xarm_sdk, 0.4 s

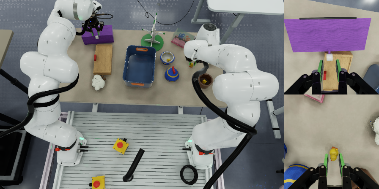R 526 -368 43, 0 0 -100, -17 -99 0, 30. L 679 298 132, 0 0 -100, 13 -99 0, 36. Camera -184 -23 1149, 39 0 -92, 3 -100 2
right.set_servo_cartesian([526.3, -367.9, 42.6, 179.8, -0.2, -9.7])
right.set_gripper_position(285)
left.set_servo_cartesian([678.8, 298.0, 132.1, 179.8, 0.1, 7.7])
left.set_gripper_position(338)

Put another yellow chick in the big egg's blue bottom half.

right.set_servo_cartesian([527.5, -368.2, 42.4, 179.6, -0.6, -9.8])
right.set_gripper_position(0)
left.set_gripper_position(335)
